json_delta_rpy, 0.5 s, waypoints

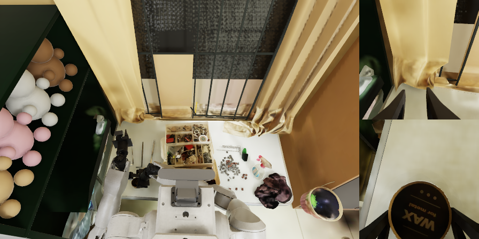R 343 305 58, -11 58 -81, 99 17 -1, 66. L 555 366 332, 98 14 -16, 14 -99 0, 23. Camera -89 -1 1424, 56 3 -83, 2 -100 -2

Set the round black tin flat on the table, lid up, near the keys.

{"right": {"position": {"x": 3.2, "y": 6.0, "z": -21.8}, "rotation": {"roll": -0.3, "pitch": -0.8, "yaw": 0.2}, "grip": 0.64}, "left": {"position": {"x": -0.1, "y": -0.1, "z": -0.2}, "rotation": {"roll": 0.0, "pitch": 0.0, "yaw": -0.1}, "grip": 0.27}}
